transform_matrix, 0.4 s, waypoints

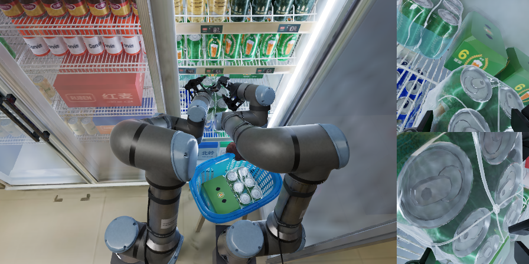R 686 -154 120, 67 46 -59, 21 64 74, 88. L 674 -77 120, 86 -15 -50, 18 -82 55, 88. Camera -135 -36 984, 54 0 -84, 3 -100 2
right matrix: -0.715 0.208 0.667 0.686 0.614 0.644 0.457 -0.154 -0.334 0.736 -0.588 0.120; gripper: 0.088
left matrix: 0.487 0.176 0.855 0.674 0.559 -0.816 -0.151 -0.077 0.671 0.551 -0.496 0.120; gripper: 0.088

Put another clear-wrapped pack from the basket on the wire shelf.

right matrix: -0.723 0.195 0.663 0.689 0.605 0.641 0.472 -0.147 -0.333 0.742 -0.582 0.119
left matrix: 0.486 0.162 0.859 0.676 0.562 -0.811 -0.165 -0.082 0.669 0.563 -0.485 0.120; gripper: 0.087
